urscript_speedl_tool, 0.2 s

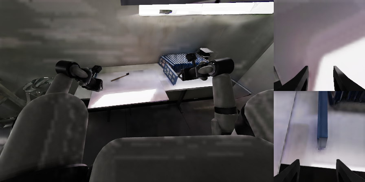R 286 359 506, -16 67 73, 98 0 22, 45. L -237 408 446, 14 87 48, 96 0 -28, 30. Base. Camera 488, -1 70 72, 100 1 0

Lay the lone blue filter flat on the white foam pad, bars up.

speedl(in_tool([0.000, 0.000, 0.000, 0.00, 0.00, 0.00]), a=5) # right
rq_move(129) # right
speedl(in_tool([0.000, 0.000, 0.000, 0.00, 0.00, 0.00]), a=5) # left
rq_move(170) # left
set_base([0.047, 0.014, -0.04])
